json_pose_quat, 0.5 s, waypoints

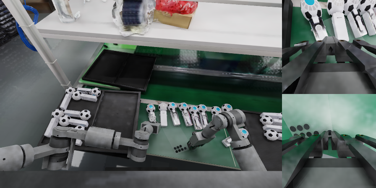R 352 -304 16, 1 2 -100, 21 -98 -1, 6. L 488 -92 56, 53 -26 -81, -24 -96 15, 0. Base. Camera 107 1 847, 62 0 -79, 0 -100 0
{"right": {"position": [0.352, -0.304, 0.016], "rotation": [0.007, -0.994, -0.105, -0.008], "gripper": 0.006}, "left": {"position": [0.488, -0.092, 0.056], "rotation": [0.108, 0.946, -0.093, 0.293], "gripper": 0.000}, "base": [0.000, 0.000, 0.000]}

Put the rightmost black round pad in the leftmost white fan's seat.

{"right": {"position": [0.351, -0.306, 0.016], "gripper": 0.000}, "left": {"position": [0.489, -0.092, 0.056]}, "base": [0.000, 0.000, 0.002]}
